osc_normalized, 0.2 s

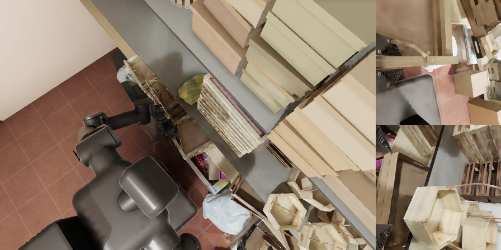R 273 -435 453, 76 32 -57, 39 -92 0, 103. L 277 174 194, -8 -63 -77, -98 19 -5, 17. Camera 156 -89 1531, 18 22 -96, 78 -63 0

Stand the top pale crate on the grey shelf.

[0.000, 0.000, 0.000, 0.000, 0.000, 0.000, -1.00, -0.126, -0.016, 0.032, -0.001, 0.015, 0.022, 1.00]
